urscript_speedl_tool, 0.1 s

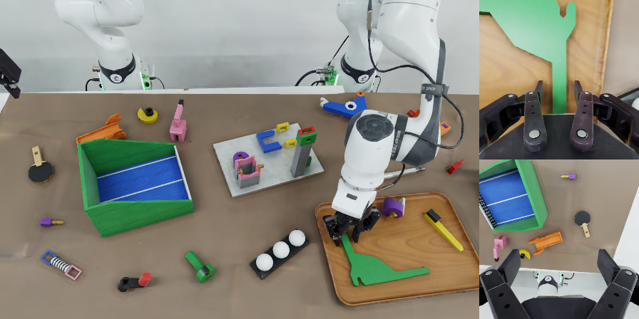R -448 517 503, 4 99 11, -100 5 -7, 88. L 286 876 381, 4 96 -26, -98 -2 -22, 44. Camera 896, 2 82 58, 100 -2 0

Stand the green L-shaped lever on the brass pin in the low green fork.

speedl(in_tool([0.000, 0.000, 0.000, 0.00, 0.00, 0.00]), a=5) # right
rq_move(0) # right
speedl(in_tool([-0.002, 0.002, 0.003, -0.06, -0.02, 0.01]), a=5) # left
rq_move(243) # left
